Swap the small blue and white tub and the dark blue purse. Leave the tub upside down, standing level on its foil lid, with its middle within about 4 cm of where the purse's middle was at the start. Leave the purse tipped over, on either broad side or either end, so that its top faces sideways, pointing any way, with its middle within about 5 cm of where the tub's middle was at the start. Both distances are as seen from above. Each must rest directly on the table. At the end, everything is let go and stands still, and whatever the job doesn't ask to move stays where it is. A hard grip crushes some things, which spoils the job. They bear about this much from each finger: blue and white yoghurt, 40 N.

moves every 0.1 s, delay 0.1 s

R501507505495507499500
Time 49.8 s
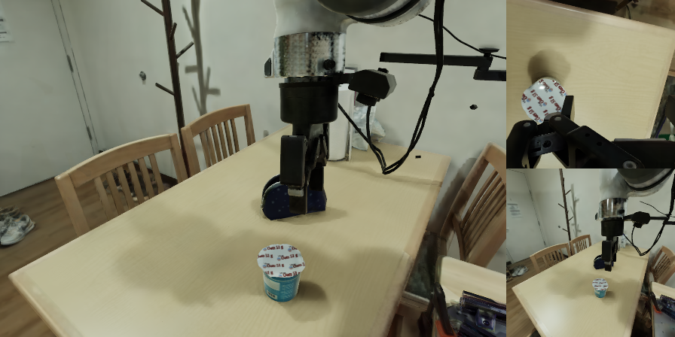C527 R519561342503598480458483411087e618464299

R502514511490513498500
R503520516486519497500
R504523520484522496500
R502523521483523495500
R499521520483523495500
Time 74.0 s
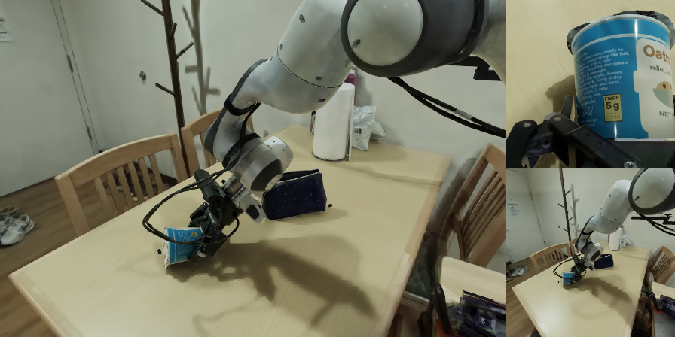C527 R455628393431566471462501592087e546498346

R501497498
R501497498
R502497498
R502497498
R518483505
R534469511
R549457517500500498500
R558449519500500496500
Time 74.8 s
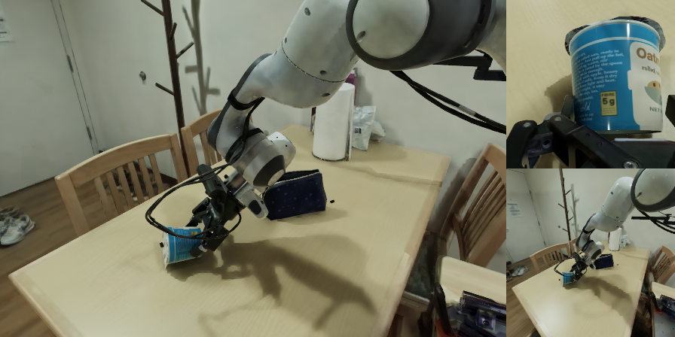C527 R457624396430566472463499593087e549496346

R561446519500500492500
R560448517500501488500
R559452517500502483500
R557456518501502480500
R552463517501503480500
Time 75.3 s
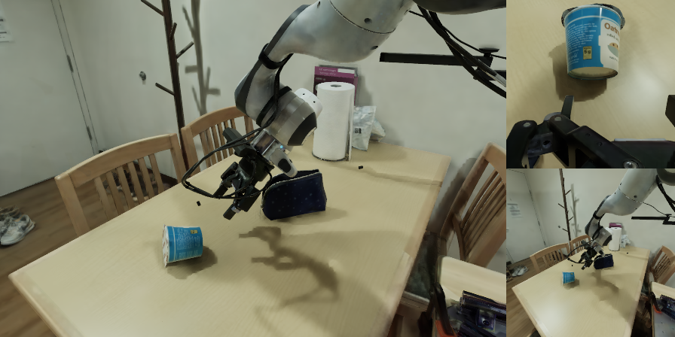C527 R478606409438575477463498593087e560483343

R546470516502504481500
R542476514502504482500
R541481515502504482500
R542482517502504482500
R541483518503504482500
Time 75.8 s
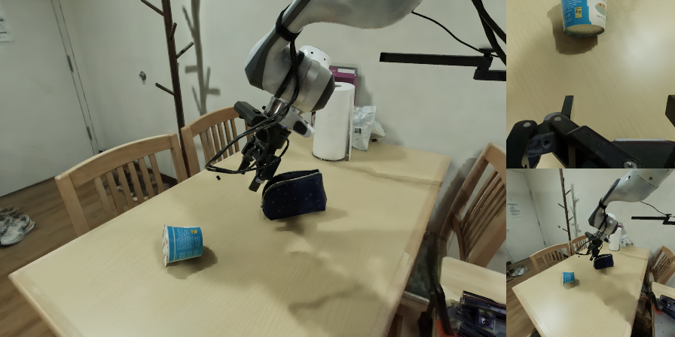C527 R493595418454587483465499594087e567476337

R541482519503504482500
R540481521503504482500
R539481521502504483500
R540482522502504482500
R541483522502504482500
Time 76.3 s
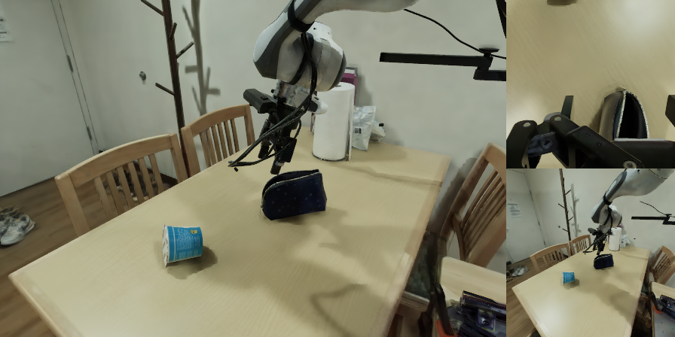C527 R507589427471595492468499595087e571474335

R539485521502504482500
R529488514500504486500
R525490511500504487500
R523492510500504488500
R523493510500503488500
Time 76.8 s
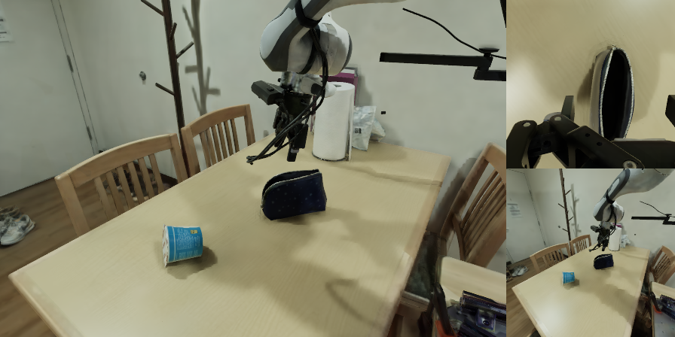C527 R518584435485599497471499596087e571473335

R521494510500503489500
R519495509500503490500
R517496508500503491500
R515497507499503491500
R514498506499503491500
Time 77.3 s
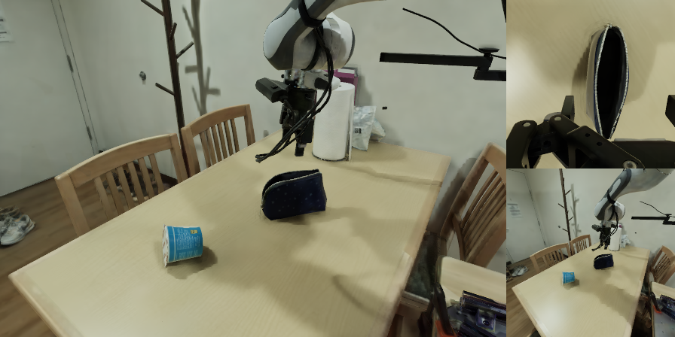C527 R524583438491600499471498596087e572473335

R514498507499503491500
R514498507500503491500
R511499506499503492500
R509499504499502492500
R507500503499502493500
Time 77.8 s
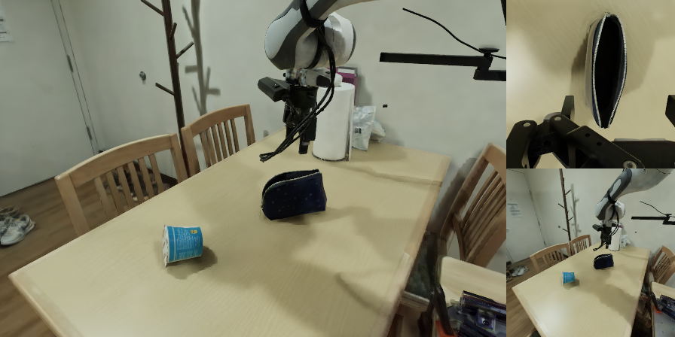C527 R526582440495600500472498596087e572473335

R507500503499502493500
R507500503499503494500
R507500503499503494500
R505500503499502495500
R503500502499501497500
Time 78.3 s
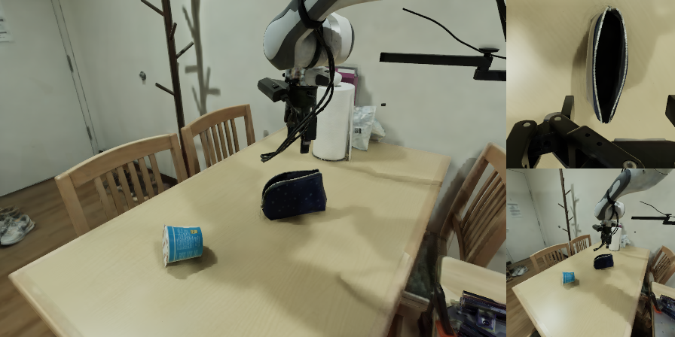C527 R527582440498600500473500596087e571474336

hold
hold
hold
hold
hold
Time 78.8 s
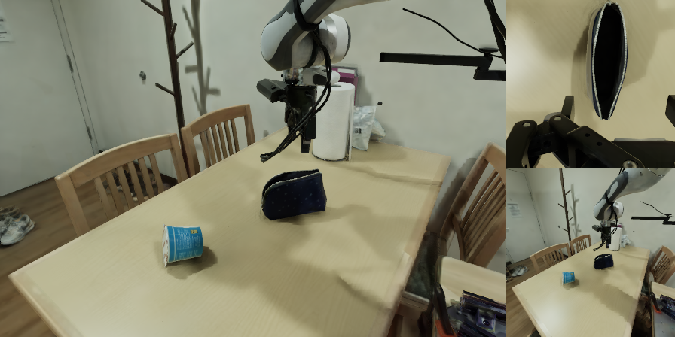C527 R528582441501600499474501597087e569475336

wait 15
R500501498
hold
hold
hold
hold
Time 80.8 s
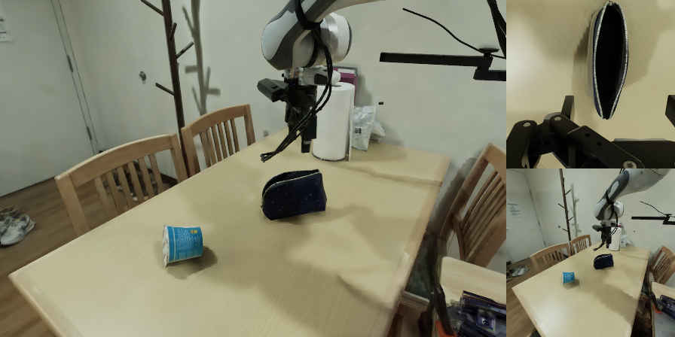C527 R528582440501600499474501597087e569474336

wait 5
R500515502500501500500
R500530502
R500530503
R499539506501502500500
R498543508502503500500
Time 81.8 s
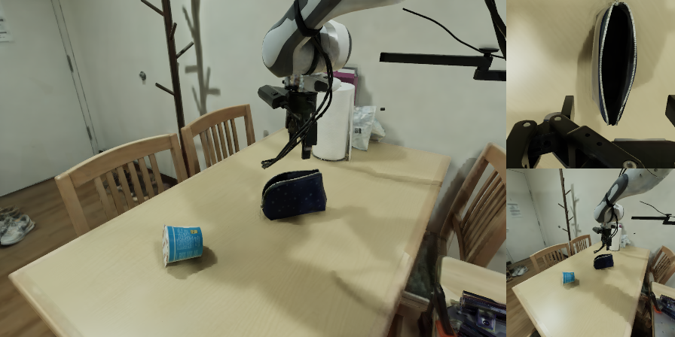C527 R529587439501600498474502597087e569475337

R498535509
R498536509
R498533509
R498529509
R499527509
